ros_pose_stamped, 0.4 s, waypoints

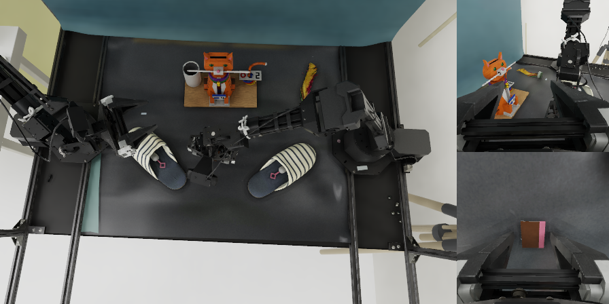R -55 22 12, 1 -1 -100, 24 97 -1, 49. L -20 179 264, 42 -91 4, -91 -42 0, 63. Camera -269 -23 943, 23 0 -97, 4 -100 1
right_pose: {position: {x: -0.0548, y: 0.0225, z: 0.0123}, orientation: {x: 0.120, y: 0.993, z: -0.004, w: 0.004}}
right_gripper: {position: 0.0490}
left_pose: {position: {x: -0.0199, y: 0.1793, z: 0.2637}, orientation: {x: 0.583, y: -0.372, z: 0.608, w: 0.390}}
left_gripper: {position: 0.0628}

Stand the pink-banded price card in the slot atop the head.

right_pose: {position: {x: -0.0542, y: 0.0230, z: 0.0112}, orientation: {x: 0.124, y: 0.992, z: -0.003, w: 0.004}}
right_gripper: {position: 0.0194}
left_pose: {position: {x: -0.0200, y: 0.1793, z: 0.2639}, orientation: {x: 0.584, y: -0.372, z: 0.607, w: 0.390}}
left_gripper: {position: 0.0636}
